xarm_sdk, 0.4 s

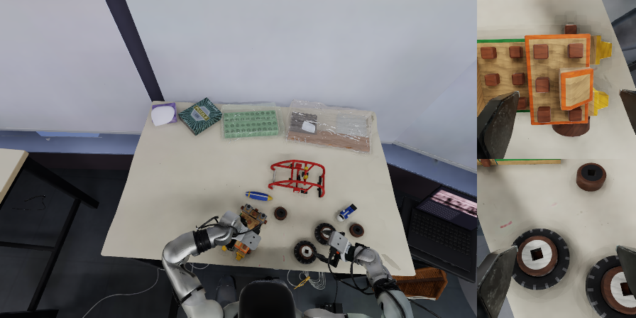R 242 -218 100, 37 68 -63, 87 -49 -1, 80. L 247 70 93, -11 -14 -98, -88 48 3, 80. Camera 71 60 1021, 48 2 -88, 4 -100 0
right.set_servo_cartesian([242.0, -218.3, 100.3, -179.4, -50.8, 60.5])
right.set_gripper_position(842)
left.set_servo_cartesian([246.6, 70.0, 93.5, 178.3, -10.4, -118.5])
left.set_gripper_position(842)

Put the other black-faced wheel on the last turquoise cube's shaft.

right.set_gripper_position(850)
left.set_servo_cartesian([252.3, 66.7, 67.8, 179.2, 4.0, -118.7])
left.set_gripper_position(850)
